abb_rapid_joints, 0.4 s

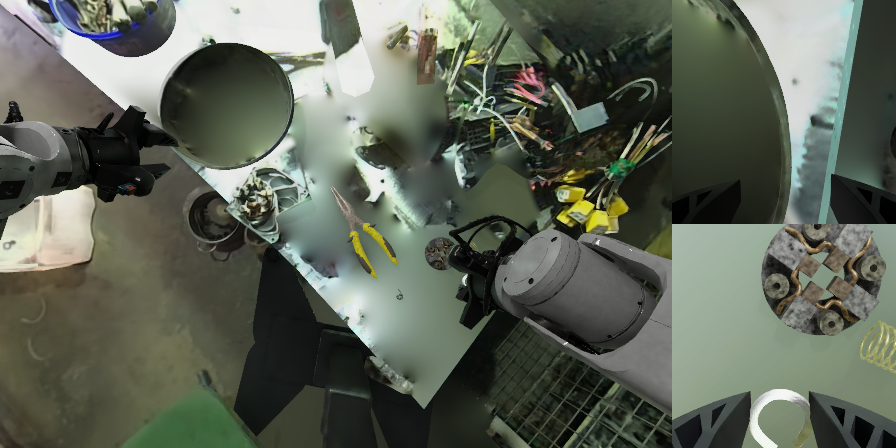R joints 36 -63 -60 -112 101 44 10, 352 -148 51, 0 1 -100, 92 -40 0, 26. L joints -7 -10 16 -92 1 -14 -55, 471 396 95, 38 -19 -91, -82 39 -42, 51. Camera 335 78 621, 13 3 -99, 17 -99 -1
T_ROB_R: MoveAbsJ [36.3,-63.2,-60.1,-111.6,100.6,43.7,9.8], vmax, fine, tool0;
T_ROB_R: g_MoveTo 26.1;
T_ROB_L: MoveAbsJ [-7.1,-10.0,15.9,-91.8,1.2,-13.9,-54.9], vmax, fine, tool0;
T_ROB_L: g_MoveTo 50.9;

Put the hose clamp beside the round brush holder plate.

T_ROB_R: MoveAbsJ [35.4,-66.3,-59.6,-109.0,103.7,43.6,9.5], vmax, fine, tool0;
T_ROB_R: g_MoveTo 15.6;
T_ROB_L: MoveAbsJ [-7.0,-9.9,15.9,-91.7,1.3,-14.0,-55.0], vmax, fine, tool0;
T_ROB_L: g_MoveTo 52.0;
